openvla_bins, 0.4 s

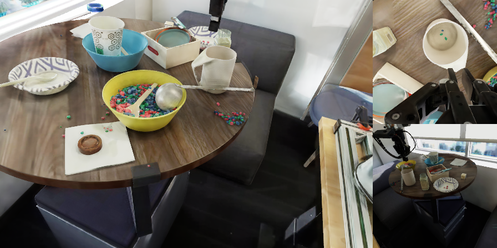R 65 -228 571, -10 73 67, -24 64 -73, 13. Camera 382, 10 -74 -67

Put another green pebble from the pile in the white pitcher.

125 126 125 128 128 128 42
